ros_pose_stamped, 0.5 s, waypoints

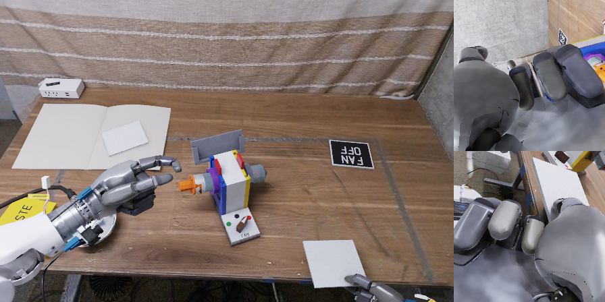R 310 -289 60, 71 71 3, 11 -15 98, 3, tips -10 -160 228, -6 -166 227, 4 -138 136, 28 -137 128, 36 -151 114. L 394 87 344, -16 -98 15, 84 -21 -49, 35, tips -57 146 222, -54 189 223, -24 140 124, -1 144 121, 16 150 113. Camera 27 -1 824, 66 -2 -75, -1 -100 1
right_pose: {position: {x: 0.3099, y: -0.2894, z: 0.0597}, orientation: {x: 0.325, y: 0.615, z: 0.687, w: 0.211}}
right_gripper: {position: 0.0029}
right_thumb: {thumb_x: -0.0099, thumb_y: -0.1603, thumb_z: 0.2283}
right_index: {index_x: -0.0060, index_y: -0.1665, index_z: 0.2272}
right_middle: {middle_x: 0.0036, middle_y: -0.1384, middle_z: 0.1361}
right_ring: {ring_x: 0.0284, ring_y: -0.1367, ring_z: 0.1277}
right_little: {little_x: 0.0363, little_y: -0.1509, little_z: 0.1140}
left_pose: {position: {x: 0.3938, y: 0.0869, z: 0.3438}, orientation: {x: 0.372, y: 0.535, z: -0.685, w: 0.326}}
left_gripper: {position: 0.0354}
left_thumb: {thumb_x: -0.0569, thumb_y: 0.1457, thumb_z: 0.2216}
left_index: {index_x: -0.0537, index_y: 0.1887, index_z: 0.2226}
left_middle: {middle_x: -0.0242, middle_y: 0.1403, middle_z: 0.1245}
left_ring: {ring_x: -0.0006, ring_y: 0.1438, ring_z: 0.1210}
left_little: {little_x: 0.0161, little_y: 0.1503, little_z: 0.1133}

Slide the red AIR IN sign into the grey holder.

right_pose: {position: {x: 0.3382, y: -0.2544, z: 0.1519}, orientation: {x: 0.394, y: 0.406, z: 0.816, w: 0.118}}
right_gripper: {position: 0.0000}
right_middle: {middle_x: 0.0036, middle_y: -0.1384, middle_z: 0.1360}
left_pose: {position: {x: 0.3939, y: 0.0871, z: 0.3439}, orientation: {x: 0.372, y: 0.535, z: -0.685, w: 0.326}}
left_gripper: {position: 0.0344}
left_thumb: {thumb_x: -0.0573, thumb_y: 0.1450, thumb_z: 0.2218}
left_index: {index_x: -0.0537, index_y: 0.1886, index_z: 0.2226}
left_little: {little_x: 0.0160, little_y: 0.1504, little_z: 0.1132}
